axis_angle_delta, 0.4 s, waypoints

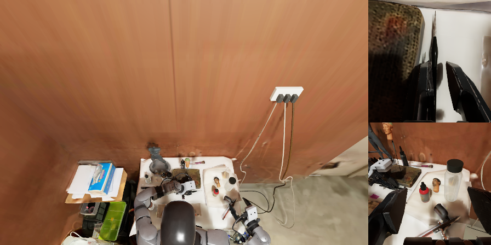R 171 -281 184, 90 37 -25, 37 -93 -6, 80. L 274 -47 17, 8 -60 -80, -99 -16 3, 18. Camera -54 -10 1087, 65 1 -76, 1 -100 0

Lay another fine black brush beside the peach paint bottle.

right rotation: -0.07 -0.68 0.73 0.1
left position: -0.3 -0.6 -0.4; rotation: -0.69 -0.60 -0.41 1.4; gripper: 1.8
